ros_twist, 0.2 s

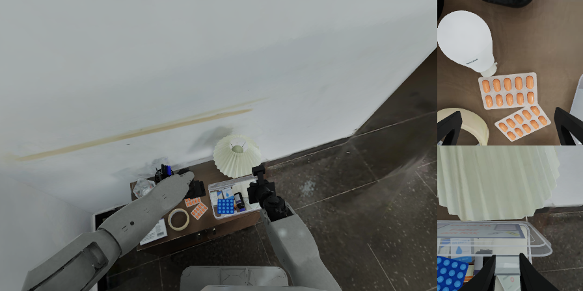R 469 -76 189, 68 15 -71, 23 -97 1, 22. L 458 196 59, 3 0 -100, 27 -96 0, 87. Base. Camera 159 59 1020, 51 1 -86, 1 -100 -1

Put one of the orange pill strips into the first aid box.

right_twist: {linear: {x: 0.000, y: 0.000, z: 0.000}, angular: {x: 0.00, y: 0.00, z: 0.00}}
right_gripper: {position: 0.018}
left_twist: {linear: {x: -0.015, y: -0.007, z: -0.036}, angular: {x: 0.00, y: 0.17, z: 0.35}}
left_gripper: {position: 0.088}
cmd_vel: {linear: {x: 0.000, y: 0.000}, angular: {z: 0.00}}
